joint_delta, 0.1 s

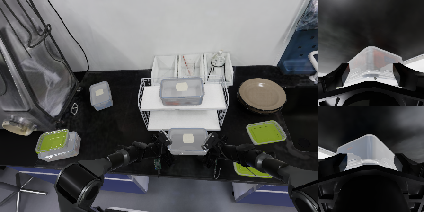R joints 23 102 -45 88 22 -115, 327 -74 53, 37 56 -74, -84 54 -1, 86. L joints -24 98 -42 -91 19 113, 321 85 51, 41 -53 -74, 79 61 1, 85. Camera 3 5 813, 59 18 -79, 12 -98 -13

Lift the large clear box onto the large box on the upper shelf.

R501501501502500498500 L501499499505509502501
